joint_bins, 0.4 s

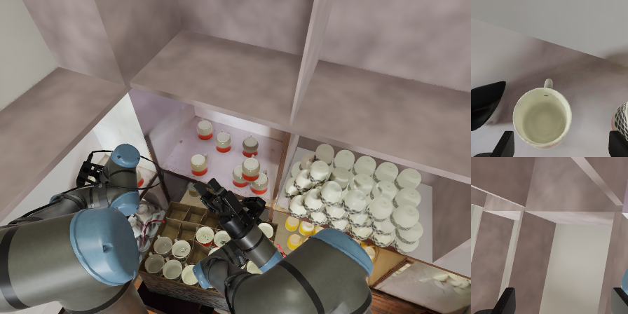R joints -37 -140 -96 98 103 100, 462 189 359, 27 71 65, 25 60 -76, 87. L joints -57 -105 -120 -37 125 -73, 426 603 97, -20 57 -80, 95 31 -1, 87. Camera 80 -20 1002, 59 19 -78, 30 -95 0

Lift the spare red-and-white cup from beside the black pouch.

128 128 128 128 128 128 254 128 128 128 128 129 128 255
